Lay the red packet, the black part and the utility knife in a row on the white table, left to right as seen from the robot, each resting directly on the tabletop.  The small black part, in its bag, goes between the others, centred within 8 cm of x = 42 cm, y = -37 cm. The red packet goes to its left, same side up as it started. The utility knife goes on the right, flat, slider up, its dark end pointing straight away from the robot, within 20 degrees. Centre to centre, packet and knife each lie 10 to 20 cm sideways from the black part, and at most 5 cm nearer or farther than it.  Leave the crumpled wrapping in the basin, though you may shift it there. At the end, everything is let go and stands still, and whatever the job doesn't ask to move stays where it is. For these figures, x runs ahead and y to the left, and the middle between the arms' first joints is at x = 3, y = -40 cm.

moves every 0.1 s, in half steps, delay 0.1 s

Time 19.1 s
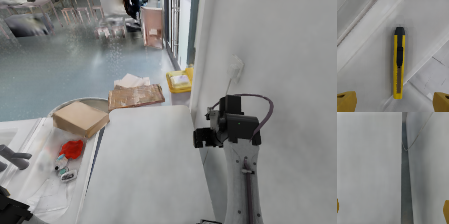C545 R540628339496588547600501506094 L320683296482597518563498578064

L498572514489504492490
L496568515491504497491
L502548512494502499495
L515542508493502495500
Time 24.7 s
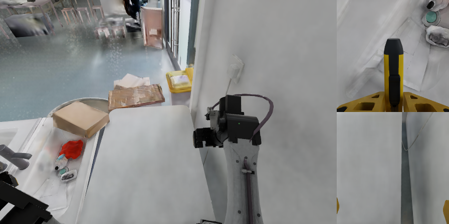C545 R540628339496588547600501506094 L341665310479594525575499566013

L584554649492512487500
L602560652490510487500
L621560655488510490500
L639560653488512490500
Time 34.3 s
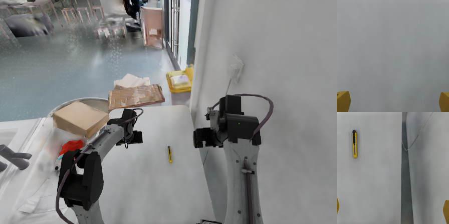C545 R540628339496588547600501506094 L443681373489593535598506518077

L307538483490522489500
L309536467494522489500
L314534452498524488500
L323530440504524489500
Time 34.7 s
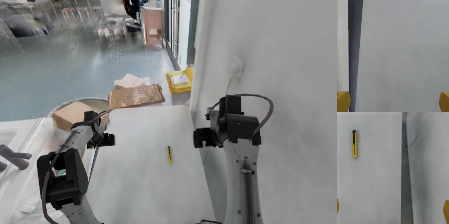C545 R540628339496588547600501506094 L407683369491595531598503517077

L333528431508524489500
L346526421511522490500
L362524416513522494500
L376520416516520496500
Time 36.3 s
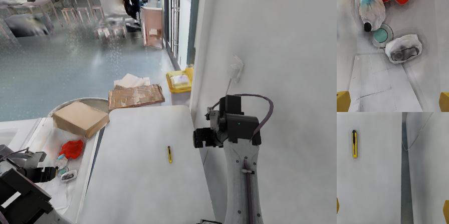C545 R540628339496588547600501506094 L350686330495590543600501508077

L492510503506502497500
L494502503
L497496505
L496496503
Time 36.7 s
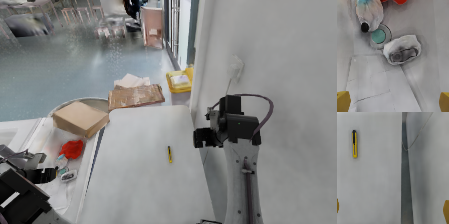C545 R540628339496588547600501506094 L350688330498589545600499507077

L496496503
L496498501
L496498501
L496498501
L496498501
L496498501
L496498501
L496496501
L496496501
L498498500
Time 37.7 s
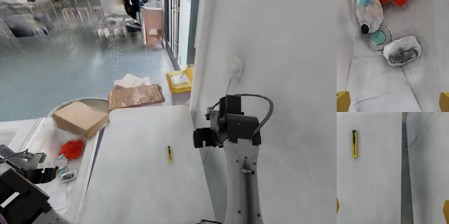C545 R540628339496588547600501506094 L350688331498589545600499507077

hold
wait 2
L505506503498484498500
L507514507498468498500
L519524505493454493500
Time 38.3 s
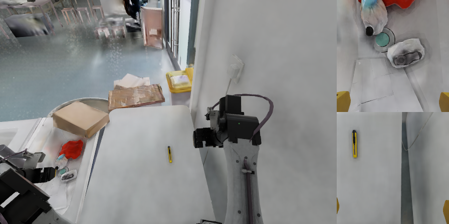C545 R540628339496588547600501506094 L347688332494588546599501511077

L538530500490448487500
L539518504492446489500
L533508503493442493500
L529504502493440495500
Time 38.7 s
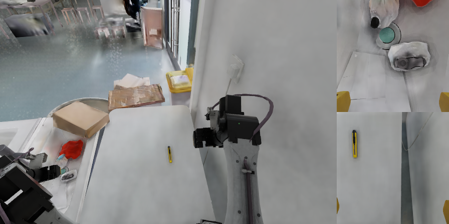C545 R540628339496588547600501506094 L349694333487590541594498534077

L529508502493440495500
L530510499493440495500
L528510498493440495500
L526510496493440497500
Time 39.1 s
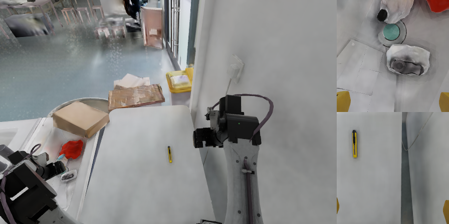C545 R540628339496588547600501506094 L352697335479592533581497558077

L524510496493440497500
L524514496493440497500
L524518496491438497500
L523524494491438495500
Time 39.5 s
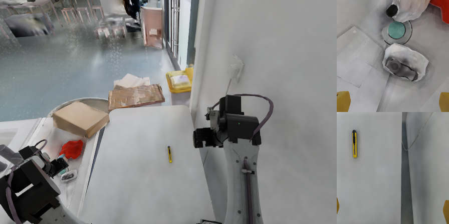C545 R540628339496588547600501506094 L354698337473593526562497578077

L521532495489438496500
L516534496489440496500
L509526503491440497500
L503518508498440498500
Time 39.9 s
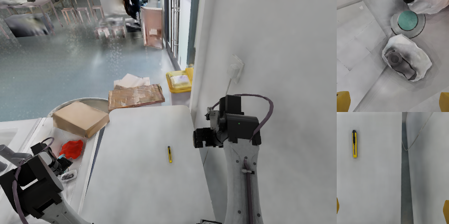C545 R540628339496588547600501506094 L357703337472595513538499593077

L502516510502440498500
L501520508501440496500
L501522508503442493500
L500522510503442493500
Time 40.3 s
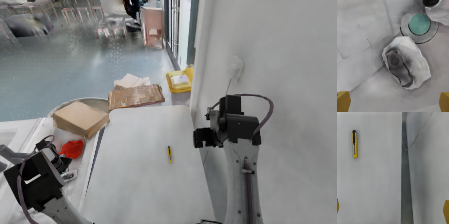C545 R540628339496588547600501506094 L356707339473596506510497599077

L500522510503444493500
L498522512503444493500
L500524510503444493500
L500536512503450495500
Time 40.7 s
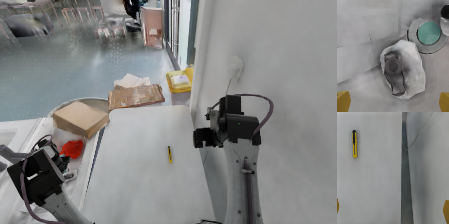C545 R540628339496588547600501506094 L355710340477597501482495598077

L500548512501456496500
L501560508499470496500
L501568508498482498500
L503554506498492500500
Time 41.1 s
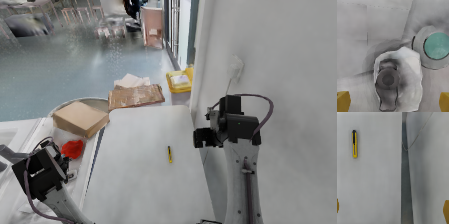C545 R540628339496588547600501506094 L353718342480598498462494592077

L505540503
L507524503
L508520501
L512516498496500499495
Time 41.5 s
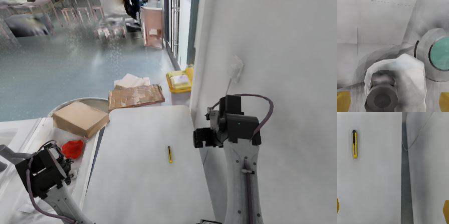C545 R540628339496588547600501506094 L353724343479598498460493591077

L512514496496500499495
L512510496496500499492
L512508496496500499492
L512508496496500501492
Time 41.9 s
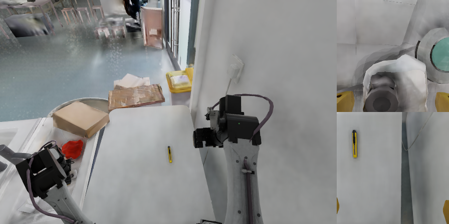C545 R540628339496588547600501506094 L353725343480598498460493591069

L510508496496500501492
L510508496496500501492
L512508496496500499492
L509508495496500499492
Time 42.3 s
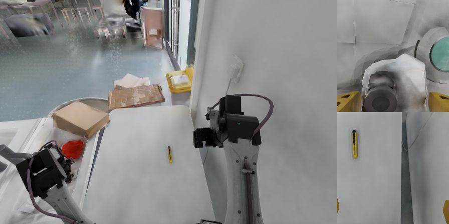C545 R540628339496588547600501506094 L353725343480598499460493591056

L507508493496500499492
L505506493496500501492
L505506493496500501492
L505506493498500498492
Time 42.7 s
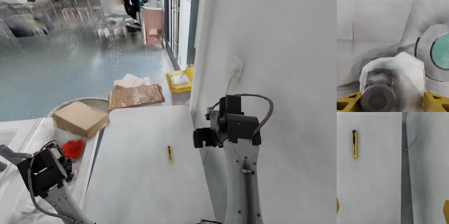C545 R540628339496588547600501506094 L353726343479598498460493591047

L505506493498500498495
L505504493498500498495
L507470491498500498506
L510436488
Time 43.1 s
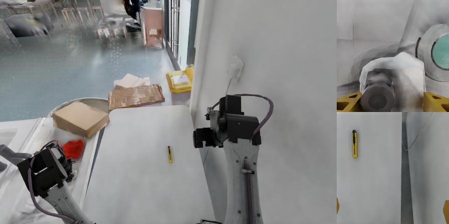C545 R540628339496588547600501506094 L353726343479598497459494591047

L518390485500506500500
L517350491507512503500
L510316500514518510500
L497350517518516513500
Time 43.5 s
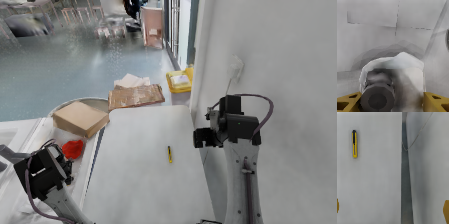C545 R540628339496588547600501506094 L359716336485598490461504592047

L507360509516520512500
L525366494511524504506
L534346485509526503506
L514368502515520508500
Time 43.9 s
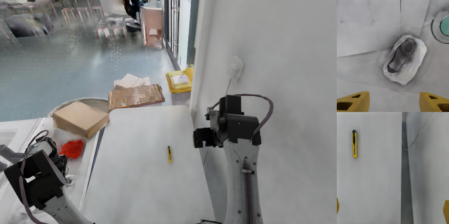C545 R540628339496588547600501506094 L363698334484598492469503595041

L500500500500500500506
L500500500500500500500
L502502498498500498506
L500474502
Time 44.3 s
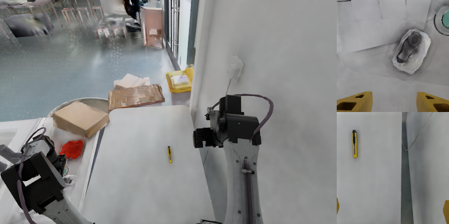C545 R540628339496588547600501506094 L365694331485598491472504596037

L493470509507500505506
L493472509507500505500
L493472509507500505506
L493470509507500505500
